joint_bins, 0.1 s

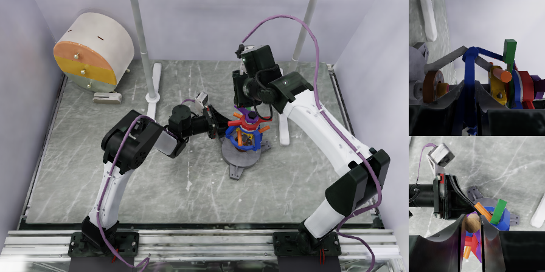R joints 32 94 96 -49 8 13, 368 -92 254, 65 25 -72, 30 -95 -6, 17. L joints -33 129 61 68 40 -89, 355 -94 121, 29 -96 1, -1 1 100, 12. Camera -175 42 954, 51 -4 -86, -1 -100 4

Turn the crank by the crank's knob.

128 128 129 128 129 128 0 128 127 128 126 128 129 0
